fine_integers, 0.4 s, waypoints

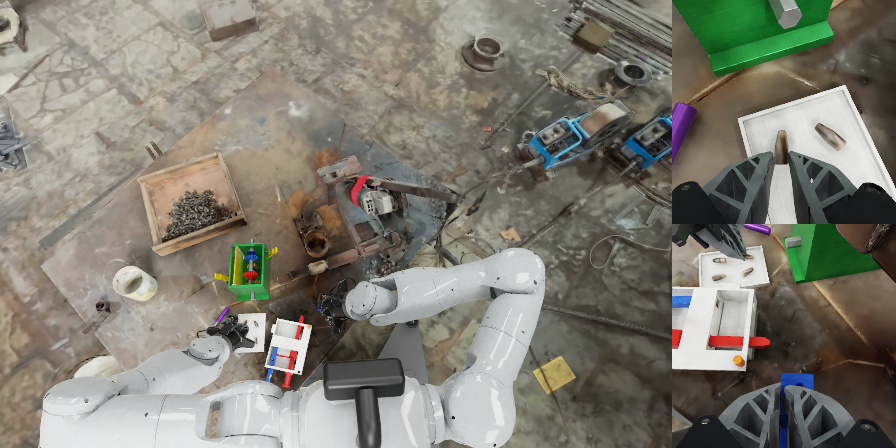R 262 66 136, 13 52 -84, 97 -24 0, 5. L 242 336 16, 46 -17 -87, -35 -94 0, 9. Camera 51 39 1213, 41 -2 -91, -5 -100 -1
26221,6636,13566,-21460,-16741,-6344,499,24226,33553,1613,29036,-5227,7668,879

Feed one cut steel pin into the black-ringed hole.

26232,6644,13549,-21452,-16751,-6348,0,23980,33361,4116,28562,-6747,7759,0
